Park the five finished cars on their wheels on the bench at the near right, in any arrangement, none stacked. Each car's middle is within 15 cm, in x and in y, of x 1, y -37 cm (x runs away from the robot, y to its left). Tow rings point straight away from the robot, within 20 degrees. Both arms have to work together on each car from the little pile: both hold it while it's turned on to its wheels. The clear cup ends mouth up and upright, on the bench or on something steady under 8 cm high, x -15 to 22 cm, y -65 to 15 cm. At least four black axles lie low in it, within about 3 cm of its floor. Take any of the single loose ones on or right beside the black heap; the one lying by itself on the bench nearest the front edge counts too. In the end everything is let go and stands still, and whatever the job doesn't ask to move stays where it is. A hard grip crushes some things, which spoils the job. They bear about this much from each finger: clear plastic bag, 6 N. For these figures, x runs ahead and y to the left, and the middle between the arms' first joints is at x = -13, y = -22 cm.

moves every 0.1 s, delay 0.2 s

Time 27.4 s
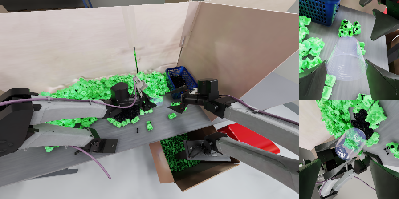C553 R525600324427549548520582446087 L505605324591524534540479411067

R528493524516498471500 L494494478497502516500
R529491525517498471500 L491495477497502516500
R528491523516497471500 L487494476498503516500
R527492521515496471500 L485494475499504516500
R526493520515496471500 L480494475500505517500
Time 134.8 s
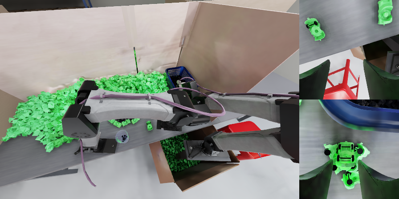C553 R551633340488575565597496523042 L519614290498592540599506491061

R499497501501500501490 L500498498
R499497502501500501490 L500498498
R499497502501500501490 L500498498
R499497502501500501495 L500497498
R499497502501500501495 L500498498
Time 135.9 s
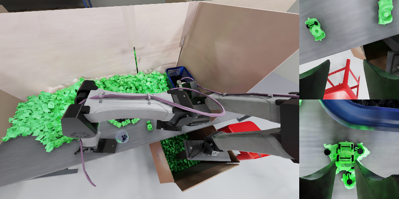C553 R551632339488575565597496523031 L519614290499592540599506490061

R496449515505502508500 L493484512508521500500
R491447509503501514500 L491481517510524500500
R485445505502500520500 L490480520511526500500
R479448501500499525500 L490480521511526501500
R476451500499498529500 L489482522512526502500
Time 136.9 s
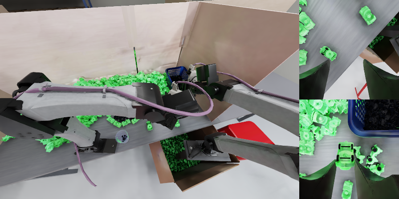C553 R545606339463567564593533519031 L517601296533581548580504440061

R478452494498498530500 L489486520520521504500
R478456492496498530500 L489487520521520505500
R480459491495498530500 L490488520522519505500
R481461490494498529500 L490489521523518505500
R481463489493498529500 L490489520523517505500
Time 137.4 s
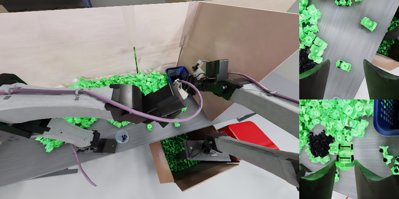C553 R538593337441552561574566515031 L516593301551567554558519421061

R482467488493498527500 L490490520524516506500
R483472488492498526500 L490490520525515506500
R484475488491498524500 L490492519526513507500
R483475488492497523500 L489492519527512508500
R485476488493497521500 L490493519527510508500
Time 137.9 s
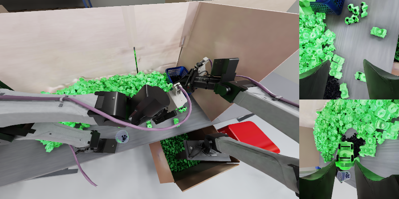C553 R532582336428534560551585513031 L514589305564551558543539418061

R487478488494497519500 L491493518528509508500
R489484489494497515500 L491494518528508508500
R490489490494497512500 L490496518528507509500
R493494492495497507500 L490497517528505510500
R495497493497497504500 L491497517529504510500
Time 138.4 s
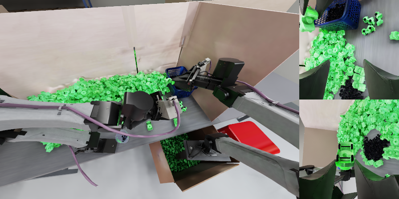C553 R528573335422518560529595510031 L513585309572531562531565431061

R496497494499497502500 L493502517529503511500
R497498494500497501500 L494508517528501513500
R497498494500497501500 L495509517528500514500
R497498494 L496510516528499514500
R497498494 L496509514527499512500
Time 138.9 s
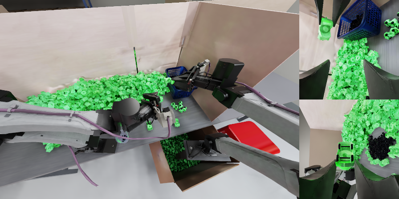C553 R528573334421517559525597507031 L511581313575508565526588459061

R497498494 L498506512526499511500
R497498494 L499504512525498509500
R497499495 L501502512525498508500
R498500497 L504503513521498508500
L507503513517499508500
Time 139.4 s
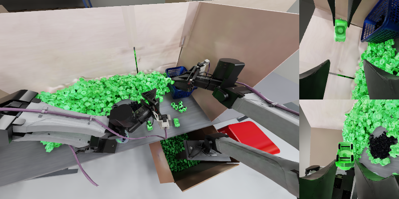C553 R527572333420516558525597508031 L509578318572485567528596491061

L507502512514500506500
L507502509511501505500
L509505508506501505500
L510505508503501504500
L510503510502501502500
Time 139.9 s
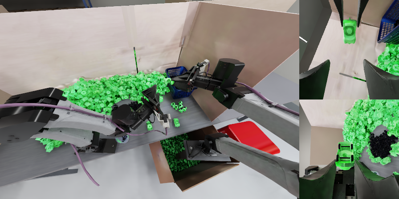C553 R527572333419516557524597508031 L510577321571476566525597508061

L511499511
L511496510
L510495507
L509497506
L508499505
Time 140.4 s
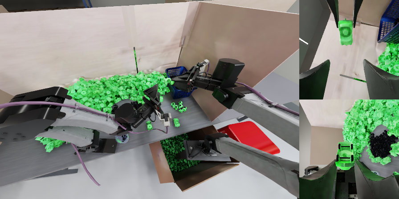C553 R527572333419516557524597508031 L511577323572477566523597509061

L507499505
L507499505
L507499505
L507499506
L507499505
L506499504
L505498503
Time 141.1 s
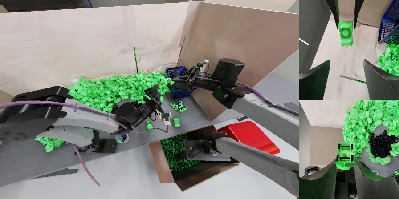C553 R527572333419516557524597508031 L512577324572477566523597509061

L505498503
L505498503
L505498503
L505498503
L504499503
L504499503
L504499503
L504499503
L504499503
L504499503
L504499503
L503499502
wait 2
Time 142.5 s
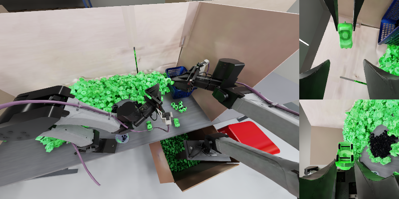C553 R527572333419516557524597508031 L513577325572477565523597509061

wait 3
L507497505500504499500
L513494511500509498500
L516493516500509498500
L516495515500509498500
L514498509499507499500
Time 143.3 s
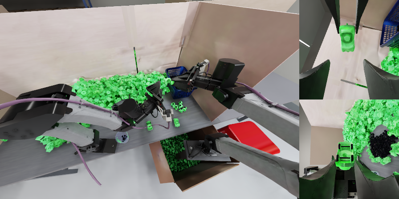C553 R527572333419516557524597508031 L515575328574475563524597510061

L512500508498505499500
L510500507498504499500
L508500508
L507501507
L505502504
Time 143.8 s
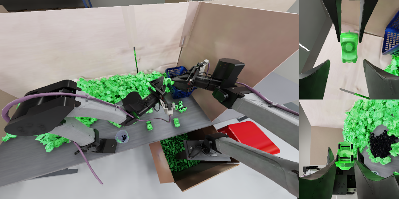C553 R527572333419516557524597508031 L519573334577473558526596510061

L505502505498500500500
L505502506
L505502507499499501500
L503502505
L502503503
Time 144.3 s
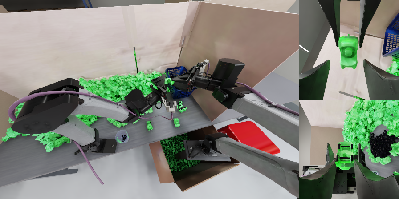C553 R527572333419516557524597508031 L521572336577473558526596510061

L501504501
L501503501
L501503501
L501503501
L501503501
L501503501
L501503500
L500503500
L500503500
L500503500
L500503500
L500503500
L500503500
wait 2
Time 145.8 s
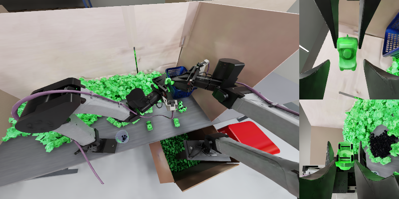C553 R527572333419516557524597508031 L522573337577474559526596509061

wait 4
L500501500499499500460
L500501500499499500460
L500501500499500499460
L500499500500500499470
L500499500500500499471
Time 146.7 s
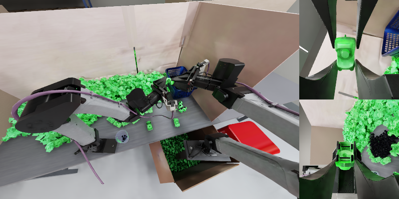C553 R527572333419516557524597508031 L522573337577475559525596509030

L500499500500500499471
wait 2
R500498503498500501500 L498493496497500497490
R500495505495500502500 L497487492495500495490
R501496505492500502500 L497486491493500495490
R501494504492500503500 L497483489493500495490
R502492503491500504500 L496480488491499495490
R503491503489500505500 L495479488489499494490
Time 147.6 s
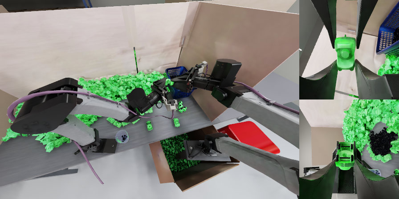C553 R526574333419519555524597501031 L522576337577480561524597502030

R503490503487500506500 L496477488487499494490
R503491503485500506500 L496477488485498494490
R502491502483500506500 L496477487483498494490
R501492502483500506500 L497477486483498493490
R501493503483500507500 L498478486483499493490
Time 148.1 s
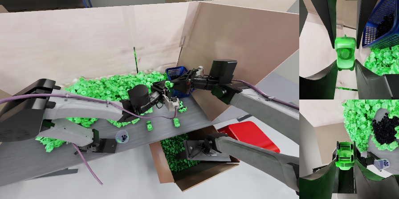C553 R526576331416526548519596480031 L521578335575498566519596481030

R502493503482500507500 L499479486482499494490
R502493503481500507500 L501478485481499493490
R502492503482500506500 L502477484482500493490
R501493503482500506500 L503483486481500494490
R501493503482500507500 L504488487481499496490
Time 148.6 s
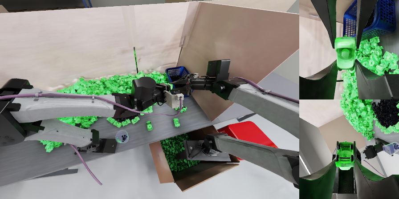C553 R525578329413532536514588455031 L520581332572522566514589456030

R501493503481500507500 L502489491480498496490
R502493503481500507500 L501491495480497497490
R502494503480501506500 L503492493479498497490
R502495504480501506500 L504493492479498497490
R501495504481501506500 L504493492480498497490
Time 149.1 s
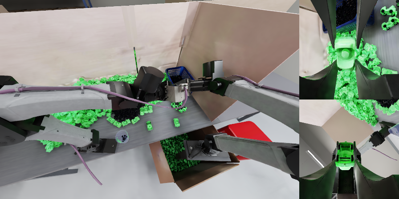C553 R524581326409535523511573432031 L518583328567545559511573433030

R501495503481500506500 L504494492480497497490
R500496502480500506500 L504494491479497497490
R500496502480500506500 L504494491479497498490
R499497500480499506500 L504494491479497498490
R498499498479499506500 L504495490479497498490
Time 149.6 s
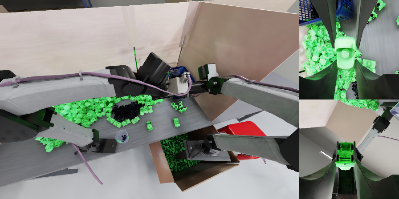C553 R523583324406534510509551415031 L517586324561564546509552415030

R497501497478498505500 L503495490479497498490
R497503495478498505500 L502495491480496498490
R497502497483499504500 L503494494485497497490
R498502498484499504500 L503494494486497498490
R498504496481499504500 L502495493484497499490
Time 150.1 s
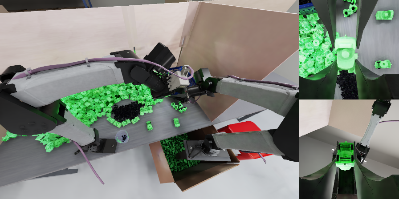C553 R522585321404529498509526404031 L516587321555578528510527404030

R498506495480499504500 L502497493484496500490
R499506495482499504500 L501497494485497500490
R499505496484499503500 L501496495488497499490
R500504498487500502500 L501496497491497499490
R500503498489500502500 L500496498493497499490
